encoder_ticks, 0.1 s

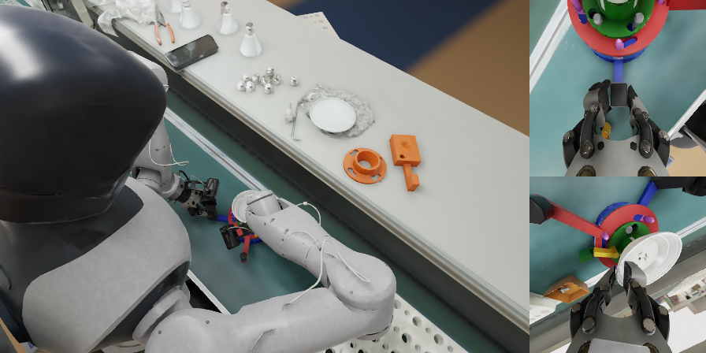R joints 12 -56 -33 -113 -84 -40 18, 339 -44 135, 14 31 -94, 34 88 34, 13. L joints 162 83 -95 -120 -30 20 45, 276 122 72, 35 -50 -79, -82 -57 0, 26. Camera 64 -334 1065, 38 35 -85, 68 -74 0
2182,1409,1667,764,1088,1595,2251,13,3891,2993,972,688,1707,2277,2559,26

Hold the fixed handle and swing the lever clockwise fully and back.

2192,1414,1670,756,1097,1589,2252,0,3891,2993,972,688,1707,2277,2559,0
